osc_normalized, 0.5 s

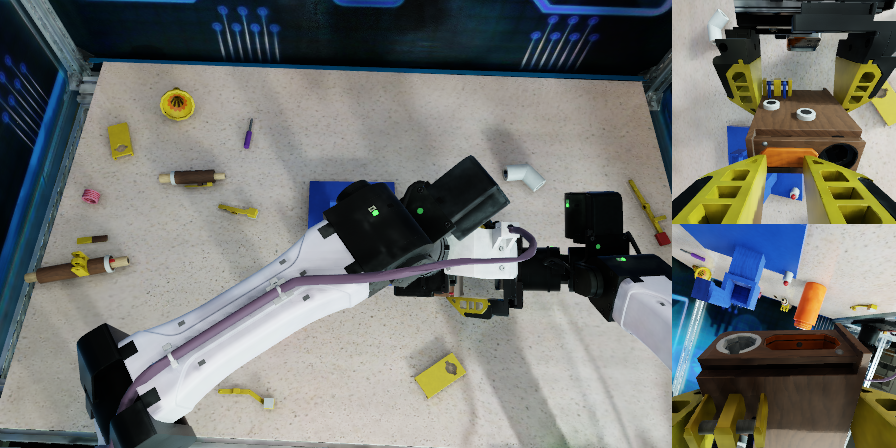R 290 -125 154, 11 93 -34, -94 -1 -33, 76. L 281 -86 222, 31 -35 -89, -95 -2 -32, 22. Camera 34 34 826, 43 1 -90, 4 -100 1

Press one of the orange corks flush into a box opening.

[0.000, 0.000, 0.000, 0.000, 0.000, 0.000, 0.25, 0.004, 0.005, -0.005, 0.001, -0.001, 0.000, 0.54]
